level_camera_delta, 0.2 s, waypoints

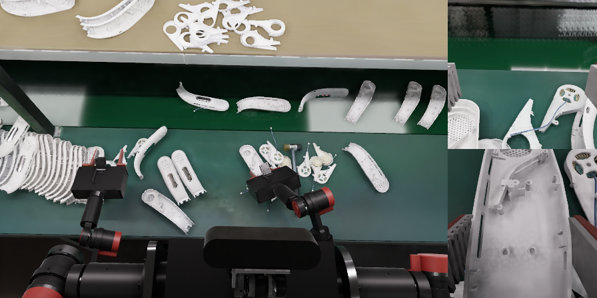R 137 1155 394, -24 77 60, 92 0 38, 49. L -344 1075 425, 1 35 94, 100 -2 0, 70. Camera 1202, 1 92 38, 100 -1 0

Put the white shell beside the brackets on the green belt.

R500497501500500500457 L500500500
